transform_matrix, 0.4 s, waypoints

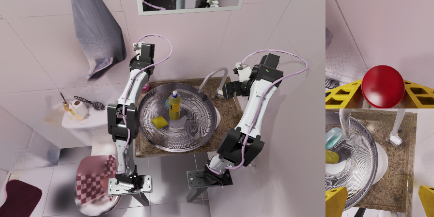R 301 -320 297, 52 7 -85, 12 -99 -1, 87. L 555 102 274, 82 21 -53, 24 -97 -2, 39. Camera -171 36 930, 54 -3 -84, -8 -100 -1
right matrix: 0.848 0.121 0.516 0.301 0.097 -0.993 0.073 -0.320 0.521 -0.012 -0.854 0.297; gripper: 0.087
left matrix: 0.516 0.237 0.823 0.555 0.107 -0.971 0.213 0.102 0.850 -0.022 -0.526 0.274; gripper: 0.039

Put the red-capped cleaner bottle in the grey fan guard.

right matrix: 0.845 0.119 0.521 0.300 0.100 -0.993 0.065 -0.321 0.525 -0.002 -0.851 0.299; gripper: 0.088
left matrix: 0.514 0.234 0.826 0.549 0.106 -0.972 0.210 0.102 0.852 -0.021 -0.524 0.283; gripper: 0.032
